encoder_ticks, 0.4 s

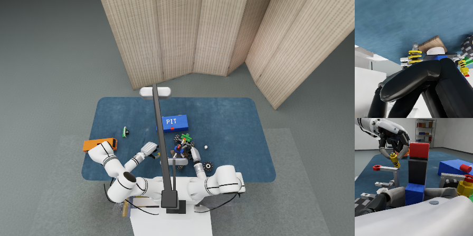R joints 4 -123 0 -75 -86 75 9, 276 -40 83, 29 95 -15, 96 -29 1, 31, tips -1 93 125, -16 121 152, -14 79 81, -30 80 71, -46 83 61. L joints -47 -88 30 -101 73 85 6, 255 120 106, -22 -72 -66, 92 -38 10, 22, tips -1 92 121, 21 115 146, 18 80 81, 34 81 71, 54 79 71. Camera -100 -13 1288, 48 0 -88, -2 -100 -1
2097,646,2050,1199,1074,2902,2153,31,-1,93,125,-16,121,152,-14,79,81,-30,80,71,-46,83,61,1517,1043,2387,894,2877,3011,2120,22,-1,92,121,21,115,146,18,80,81,34,81,71,54,79,71

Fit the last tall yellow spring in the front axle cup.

2099,650,2049,1196,1077,2897,2151,0,-1,93,126,-16,121,152,-14,79,81,-30,80,71,-46,83,61,1549,1005,2356,913,2870,2995,1970,0,-1,92,122,21,115,146,18,80,81,33,81,71,54,79,71
